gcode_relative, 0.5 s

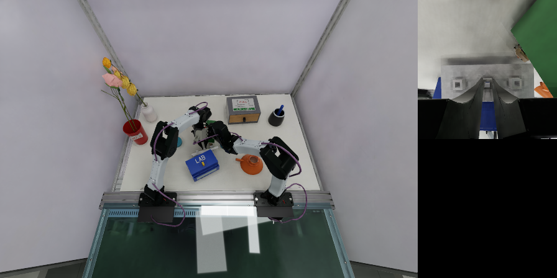R 394 21 144, 74 55 -38, -50 7 -86, 3. L 296 65 50, -18 -6 -98, 34 -94 0, 16. Camera -170 0 962, 50 3 -87, 0 -100 -3

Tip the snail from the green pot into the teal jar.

T1 G91 G1 X-0.9 Y0.0 Z-2.8 A-0.5 B0.2 C0.4 S0.0
T2 G91 G1 X0.2 Y-1.1 Z10.3 A-1.5 B0.4 C0.0 S0.0
